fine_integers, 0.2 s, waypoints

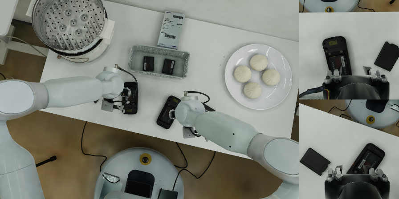R 429 -109 55, 4 2 -100, -27 96 0, 60. L 466 171 53, 6 0 -100, 1 100 0, 60. Camera 317 -4 1233, 12 3 -99, 22 -98 -1
42919,-10948,5454,-4279,30652,178,5956,46615,17108,5266,80,30804,5,5999

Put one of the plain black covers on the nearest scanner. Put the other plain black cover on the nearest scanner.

44086,-13340,5583,-6687,30222,225,6805,46506,19435,5467,1263,30778,-53,6680
